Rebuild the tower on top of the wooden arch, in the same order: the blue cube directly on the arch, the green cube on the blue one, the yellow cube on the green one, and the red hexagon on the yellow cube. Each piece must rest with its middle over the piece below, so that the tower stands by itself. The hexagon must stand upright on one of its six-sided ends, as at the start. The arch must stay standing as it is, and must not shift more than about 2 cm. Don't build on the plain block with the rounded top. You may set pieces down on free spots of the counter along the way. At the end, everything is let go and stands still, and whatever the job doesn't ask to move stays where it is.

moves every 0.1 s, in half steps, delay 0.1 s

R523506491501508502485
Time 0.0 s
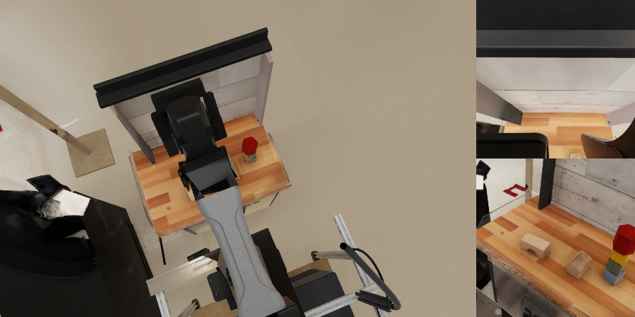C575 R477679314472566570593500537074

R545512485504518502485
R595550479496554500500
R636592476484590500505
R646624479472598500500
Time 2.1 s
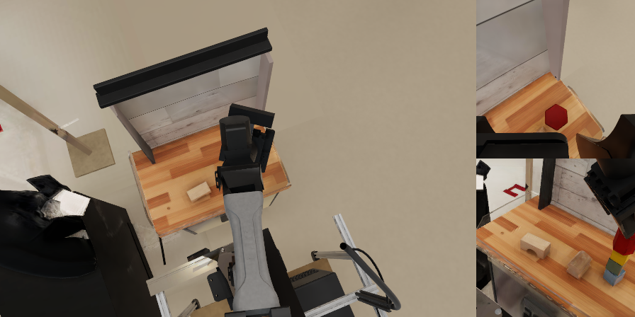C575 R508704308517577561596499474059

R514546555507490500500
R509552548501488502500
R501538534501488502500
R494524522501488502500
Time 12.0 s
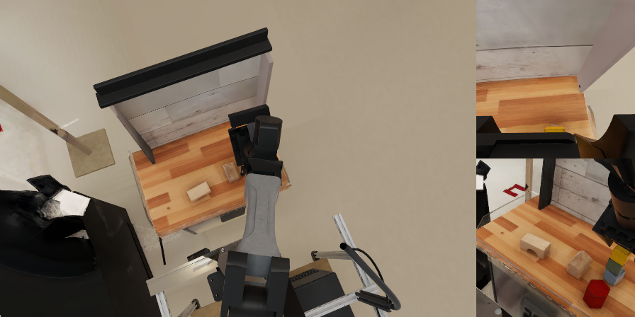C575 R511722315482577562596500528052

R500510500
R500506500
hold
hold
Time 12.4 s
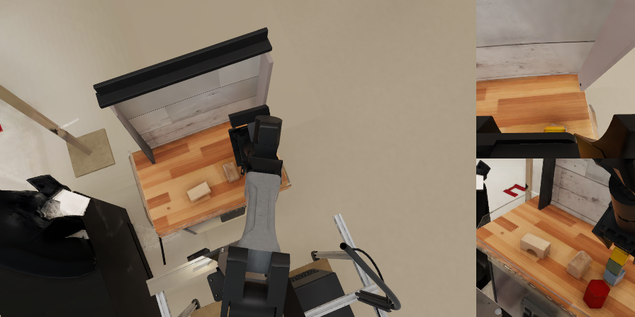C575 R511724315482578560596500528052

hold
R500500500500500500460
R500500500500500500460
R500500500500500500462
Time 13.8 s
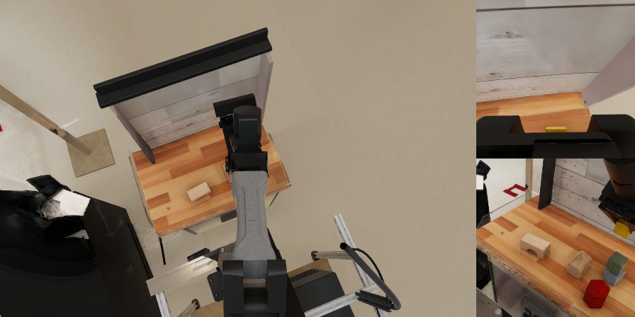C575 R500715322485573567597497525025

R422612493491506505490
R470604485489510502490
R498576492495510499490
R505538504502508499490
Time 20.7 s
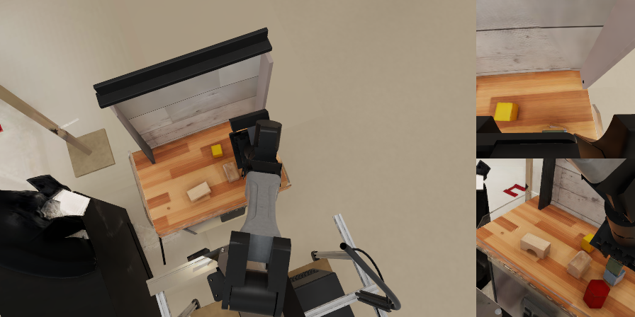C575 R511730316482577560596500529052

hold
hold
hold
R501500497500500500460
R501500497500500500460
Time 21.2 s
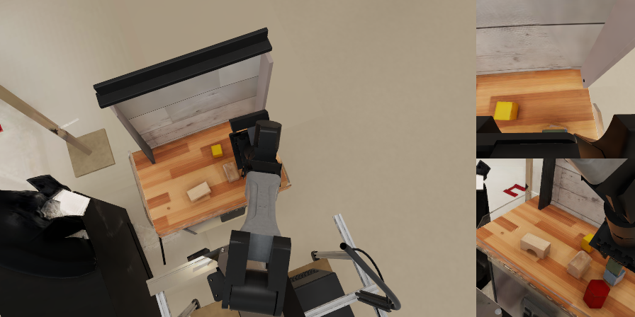C575 R511731315482578560596500529045

R499500498500500500461
R500498500500500500475
R500498500500500500475
R500498500500500500475
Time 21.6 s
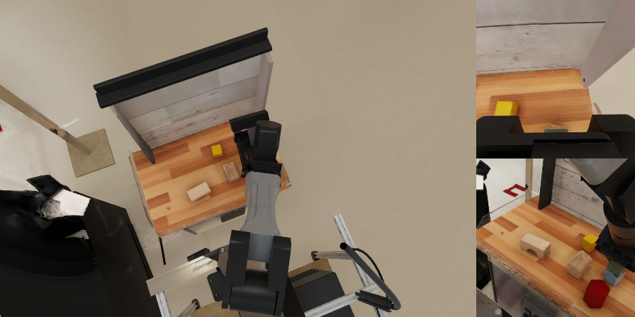C575 R511731315482578560596500529026

R495470499504500500490
R489442497509500499490
R458438488512502497490
R430446483513506499490
R389484477507498500490
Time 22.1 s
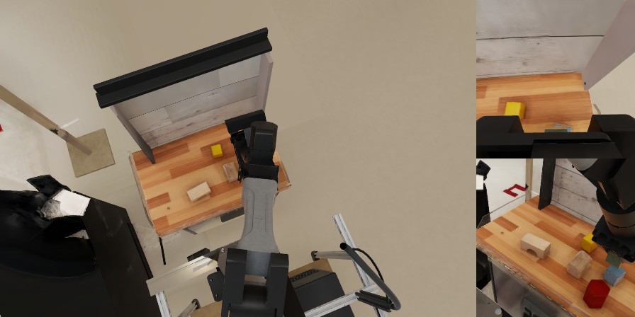C575 R507725314482575563595498530026

R370520472497494502490
R356520496498488504490
R347504525506486506490
R368506540509490507490
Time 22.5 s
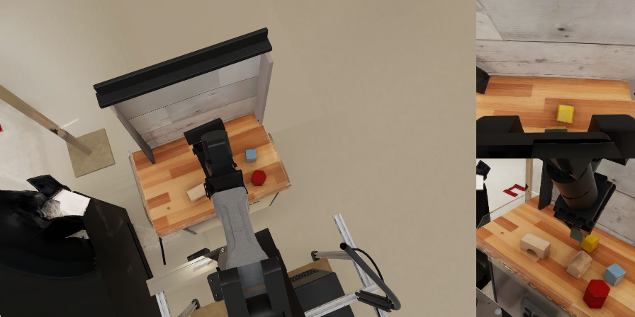C575 R483728308474577558591499541026

R383506550511492507490
R429518541510498506490
R465530527505502504490
R490526518503504501490
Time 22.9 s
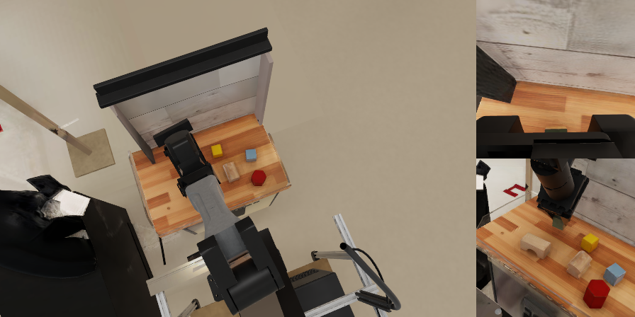C575 R467734310470578555587500548026

R499522510500504500490
R501512506
R499506505
R498502508
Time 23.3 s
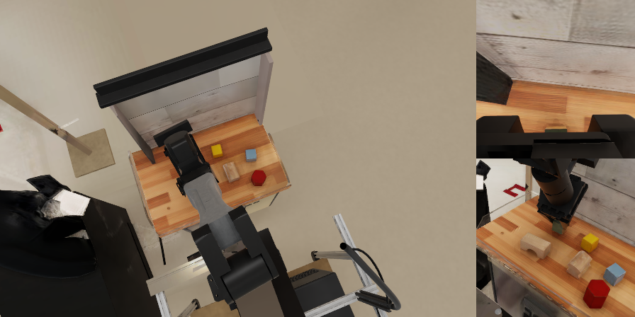C575 R467737310471579554588500547026

R498502508
R500502507
R500502507
R499500505
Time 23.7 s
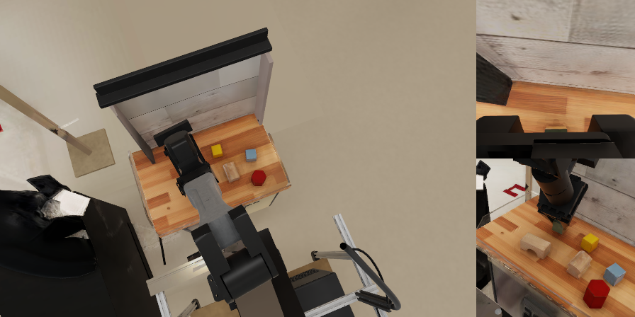C575 R467737310471578555588500547026

R500500504
hold
hold
hold
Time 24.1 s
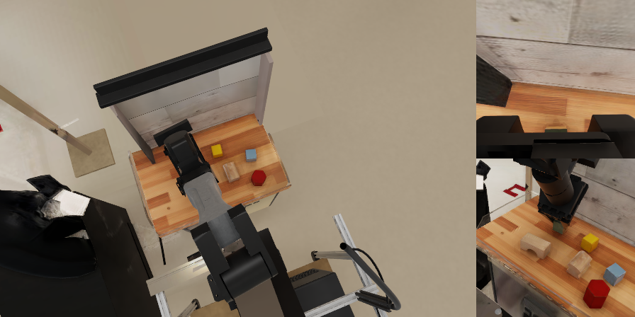C575 R467737311470578555588500547026

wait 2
R500500500500500500527
R500500500500500500527
R500500500500500500526
R500500500500500500505
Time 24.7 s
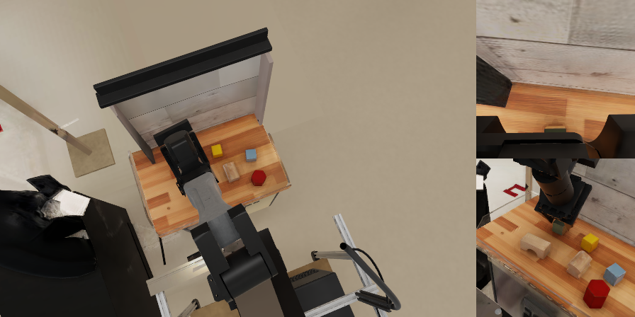C575 R467737311470578555588500547050

hold
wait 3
R501468497505500501500
R503436494509500504500
R524412481507498505500
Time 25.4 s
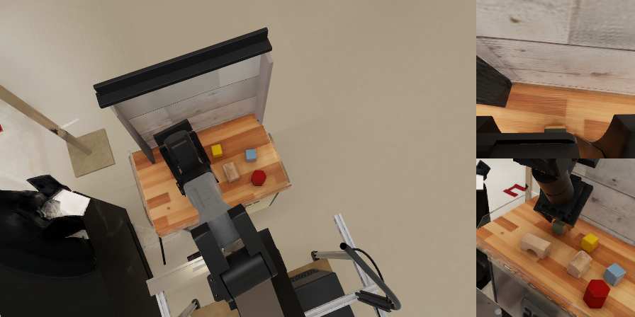C575 R467737311470578556588500547052

R544398472505496504500
R589432478494504497500
R624470483482512490500
R646500488474516487493
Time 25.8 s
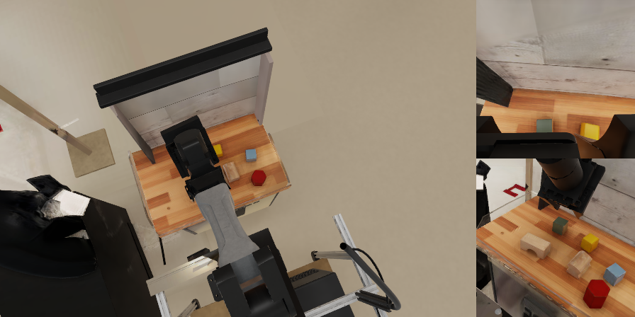C575 R476723311472574561591500542052

R647506486472516488493
R637500489474516492500
R627498495478516494500
R588512488480508498500
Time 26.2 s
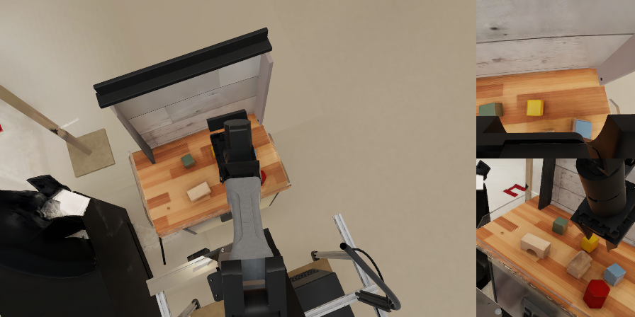C575 R503725311488582555597498524046

R553526480481502499500
R516520479485494502500
R495508487490490503500
R491498493498492504500
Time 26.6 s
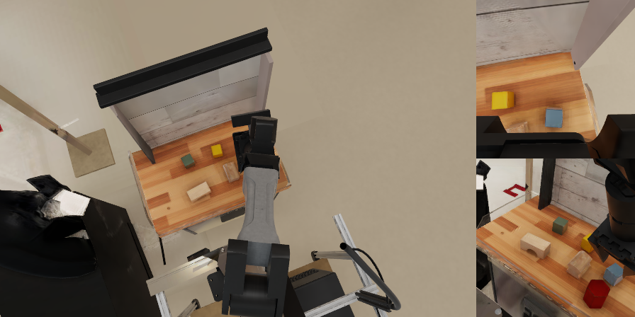C575 R513728309493587548598498518046

R492492498499492503500
R492492498499494503500
R492492498499494503500
R495492499499494503500
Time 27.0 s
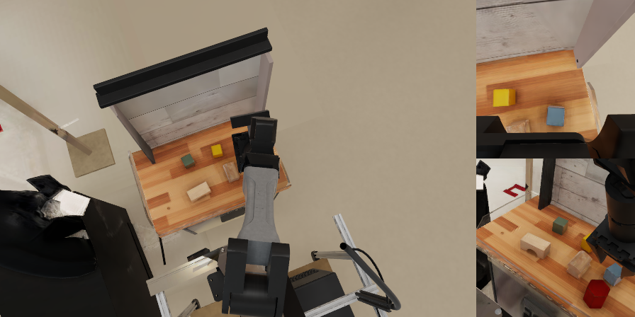C575 R513729308491588547598499520046

R497492502
R499492505
R499492505
R500496504
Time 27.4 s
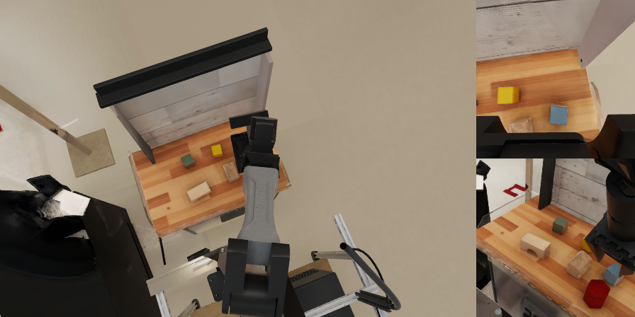C575 R512728308489588547598500522046

hold
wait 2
R504514526509512499500
R505528553515522498500
R504548551509524499500
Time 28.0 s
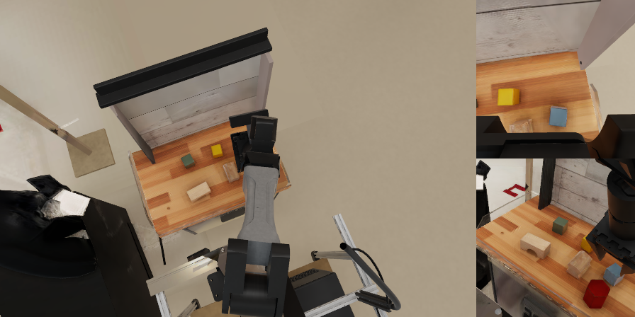C575 R512728310489587548598500521046

R501566534500522500500
R501560513495516499500
R501548502495512499500
R503532498496508498500
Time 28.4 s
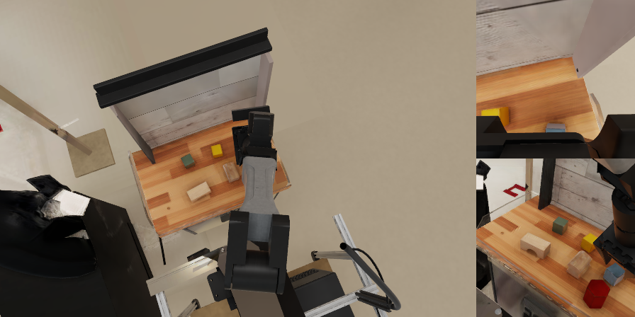C575 R512735315492587549599501514046

R502524496499506498500
R502520492499506498500
R502520492498506497500
R502520487496504498500
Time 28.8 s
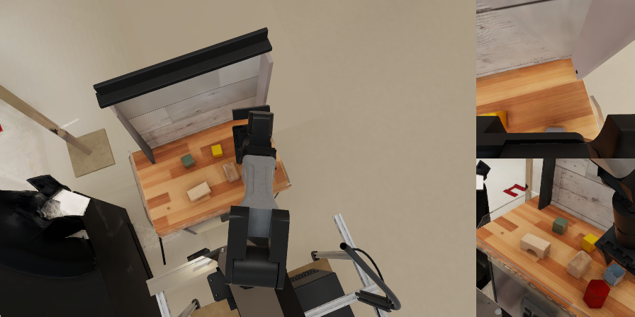C575 R512736316493586550599501513046

R502520487496504498500
R500518488
R500512493
R501506497
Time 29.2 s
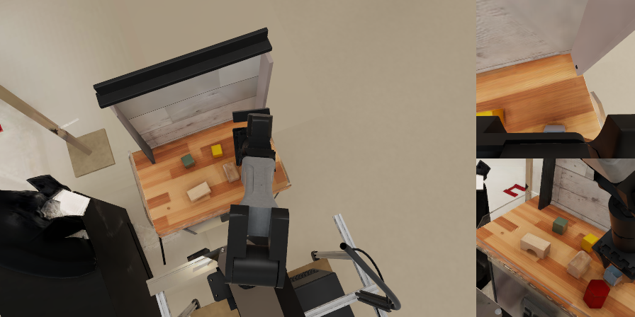C575 R512738315494587548599500511046

hold
hold
hold
hold
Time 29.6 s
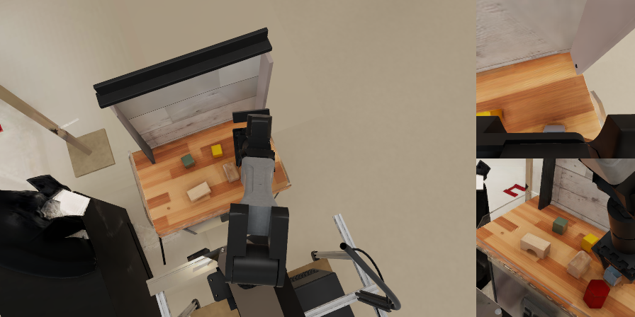C575 R512739315495587549599500511046

hold
R500500500498500501460
R500500500498500501460
R500500500498500501469
R500500500498500501475
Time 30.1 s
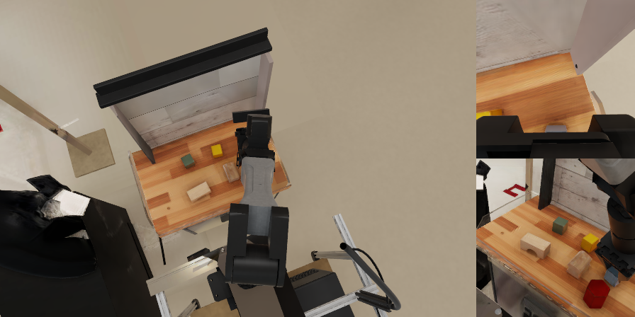C575 R512739315495587549599500511026

R500500500498500501475
R500500500500500500475
R496466498503498501490
R491430496506496499490
R454412462506486499490
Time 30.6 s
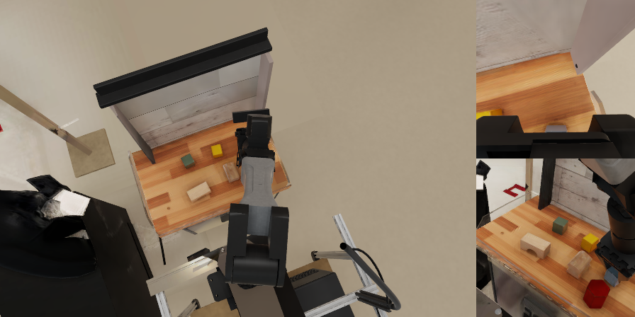C575 R512738314495588548599500511026

R420400435511476498490
R393420405509468499490
R391456374500468500490
R394492358490468499490
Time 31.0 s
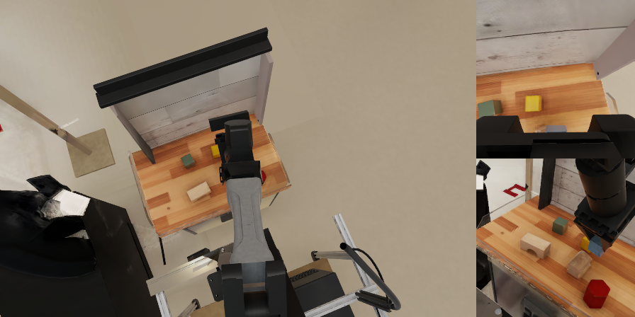C575 R498723306487583554597498526026

R397502361490466499490
R425520388489474497490
R455534415486482496490
R488532452488496495490
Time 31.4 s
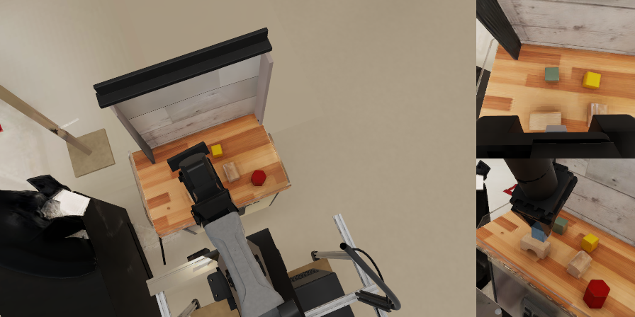C575 R480723286475585546588500548026

R502522476493502495490
R504508491
R502504496
R502502496
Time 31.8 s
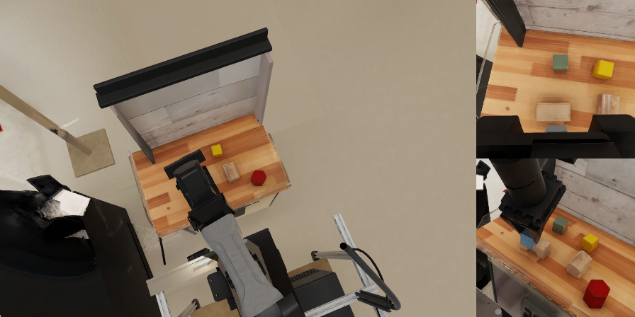C575 R479726282476588542588501548026

R502502496
R502502496
hold
hold
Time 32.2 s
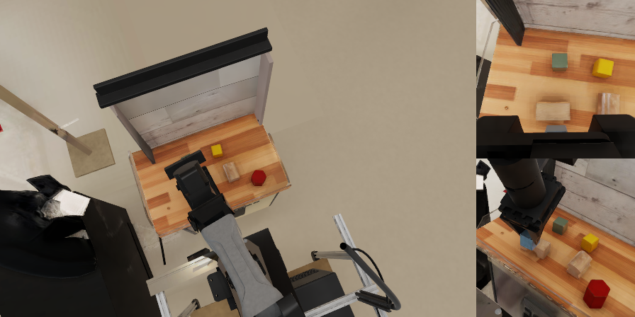C575 R480727282477588542588500548026

hold
hold
hold
hold
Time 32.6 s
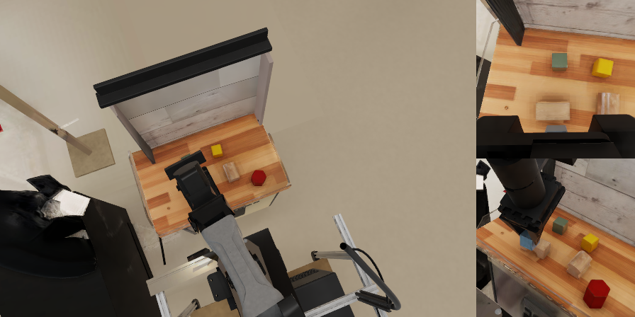C575 R480726282477588542588500548026

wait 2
R480488533507500505490
R459478564514502508490
R459496561510502506490
R464510553506502503490
R478514534504502502490
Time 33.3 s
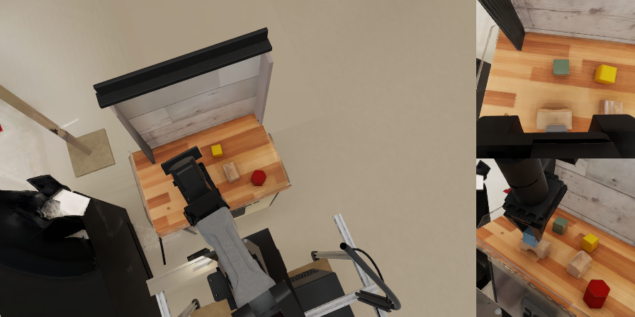C575 R477728285477588542588500548026

R491516519501502502490
R491504517
R492502514
R494502510
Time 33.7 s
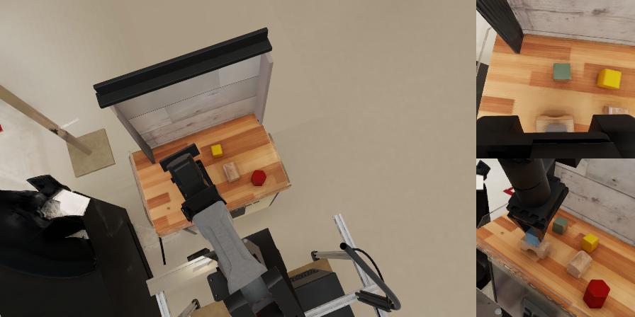C575 R476730287477588542588500548026

R496502509
R498504508
R498504508
R497502506
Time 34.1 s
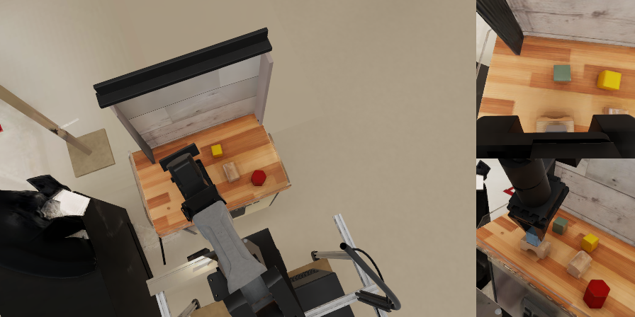C575 R476730288477588543588500547026

R498502504
hold
hold
hold
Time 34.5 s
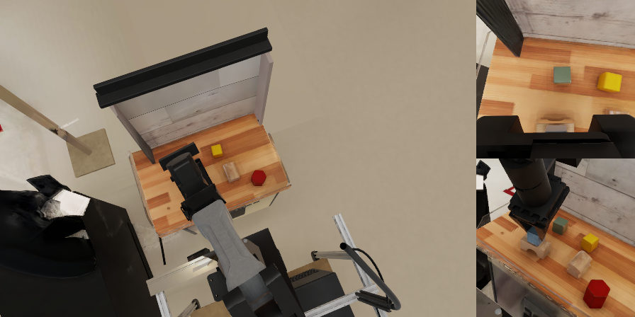C575 R475730288477587543588500547026

hold
hold
R499500498500500500527
R500500500500500500527
R500500500500500500525
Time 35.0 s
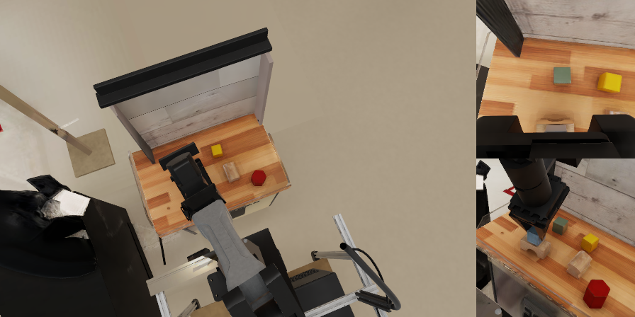C575 R475730288477587543588500547037

R502500499500500500504
hold
hold
hold
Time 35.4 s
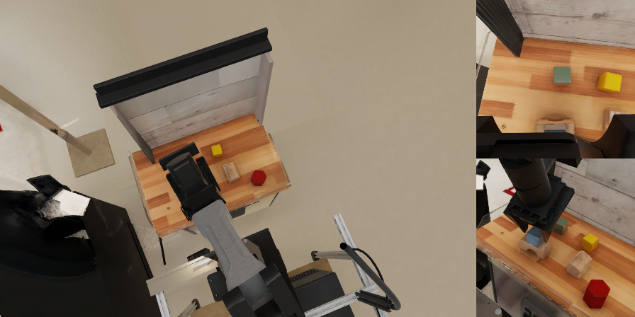C575 R475730288477587543588500547052

hold
R498462501506498503500
R498426504513500506500
R495400512518498510500
R493384523520498511500
R476412563527498514500
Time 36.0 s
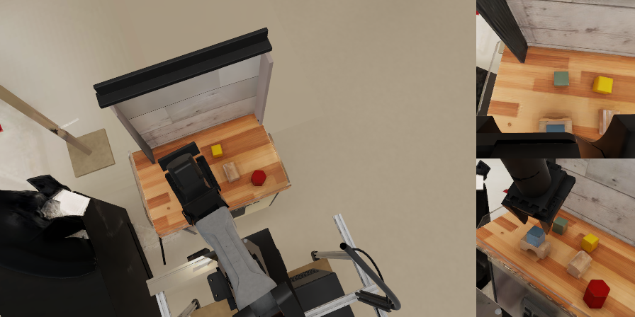C575 R475722289474583548588500547052

R468448591532498516500
R473518588521500508500
R477564576512500505500
R487578545502498499500
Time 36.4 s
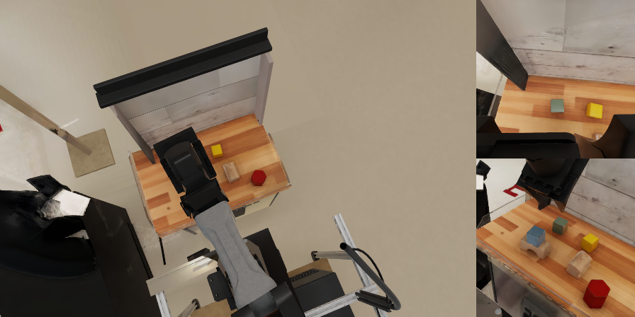C575 R471718300470576558589500546052

R494574517495496496500
R492532514
R490504518506496503500
R490492515507496505500
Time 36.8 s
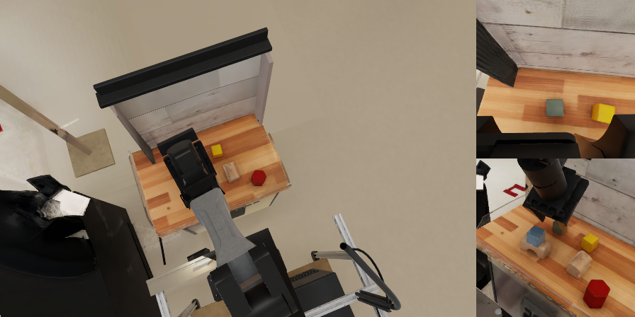C575 R472730302473580554589500545052

R494492510506496503500
R496496505
R499498503
R499498503
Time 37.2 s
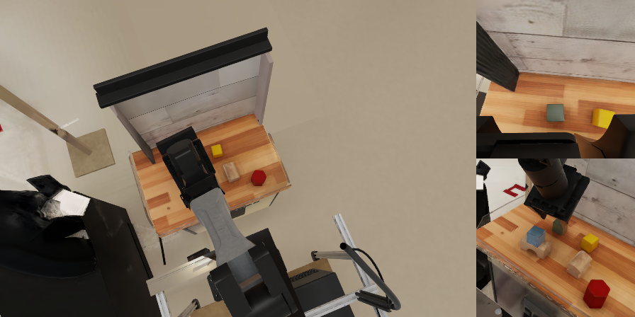C575 R471729303471578556589500546052

hold
hold
hold
hold
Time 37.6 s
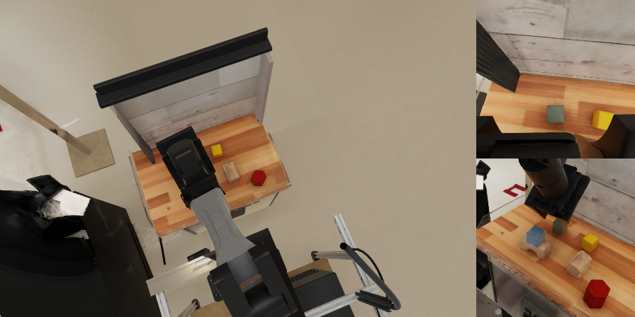C575 R471729303471577556588500547052

hold
R484502532506500503500
R468504565514498508500
R468526565510498506500
R472536556504498502500
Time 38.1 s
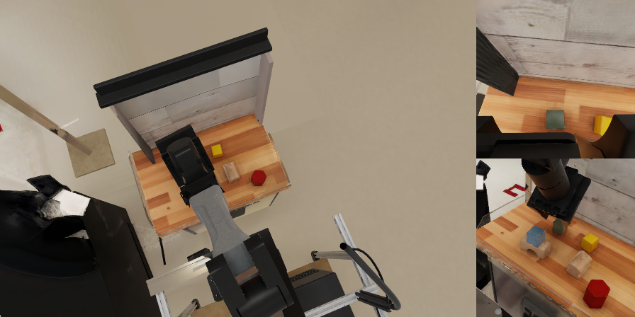C575 R469732306470577556588500547052

R480528537503498501500
R486522527500498500500
R489504520
R489496520
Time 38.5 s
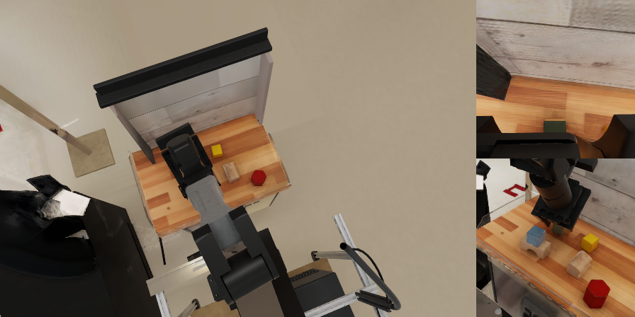C575 R468739309471579554588500548052

R491490519
R491490519
R490490518
R490490518
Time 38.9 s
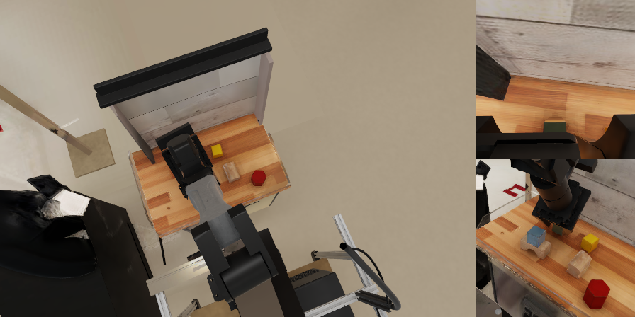C575 R468739309470579554588500548052

R492492514
R495498507
hold
hold
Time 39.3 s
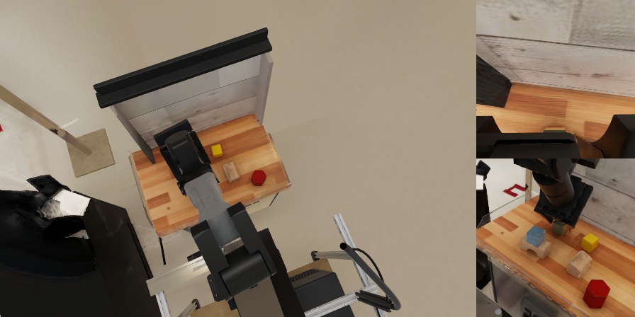C575 R467738311470577555588500548052

hold
hold
hold
R500498500500500500460
R500498500500500500460
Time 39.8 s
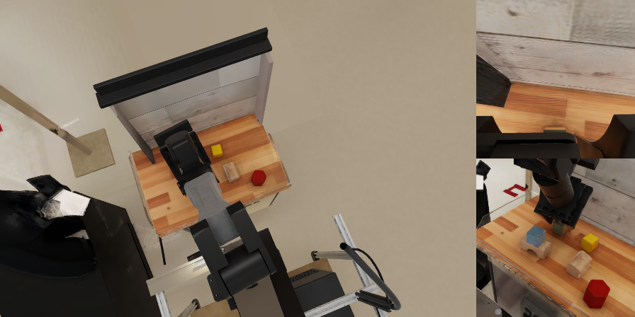C575 R467739311470578555588500548045

R500498500500500500463
R502500499500500500475
R502500499500500500475
R502500499500500500475
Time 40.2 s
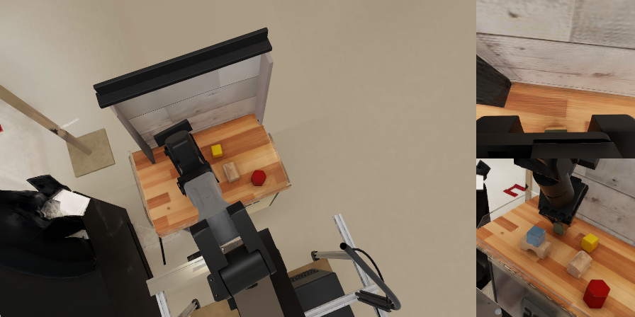C575 R467739311470578555588500548026

R501464497504500502490
R501428495506500503490
R515398454506502503490
R527382419506506503490
R539398389503504501490
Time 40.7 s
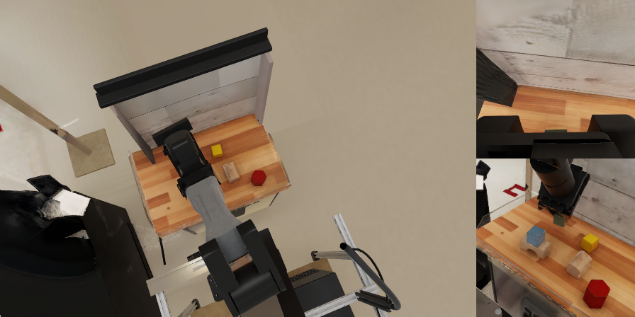C575 R467727310468574559588500548026

R549436369494504497490
R550512387482504490490
R548566412476504486490
R539594436471506482490
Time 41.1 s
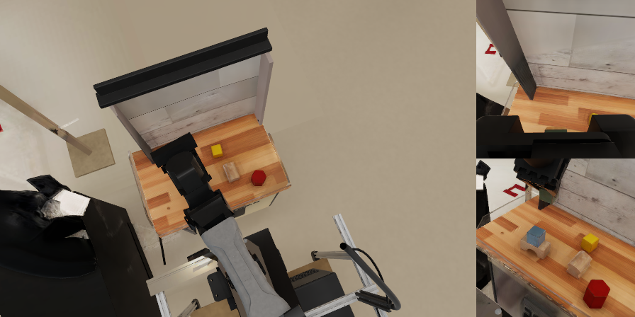C575 R470710297463567564587501549026

R534590448474506483490
R523556468484504489490
R517534481491504493490
R512522486494504494490
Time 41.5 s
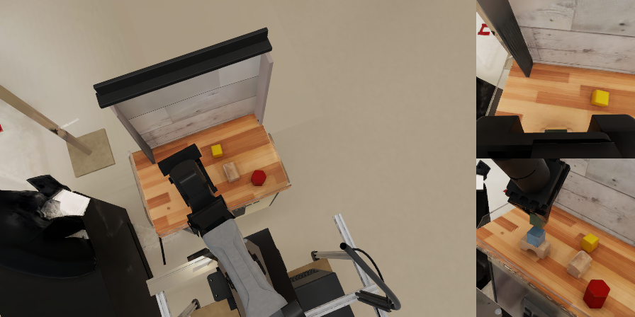C575 R473720291468575557587500549026

R512520488495504496490
R512520488495504496490
R512520488495504496490
R510516489495502496490
R506510494
